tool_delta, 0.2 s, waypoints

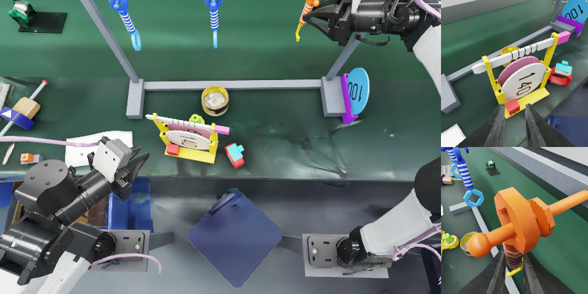R 187 427 430, -79 40 46, 50 -1 87, 16. L -185 527 151, 57 43 70, 77 1 -64, 20. Camera 715, -1 95 30, 100 2 0

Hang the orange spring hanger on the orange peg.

R496499500501501501484 L500500500500500500500
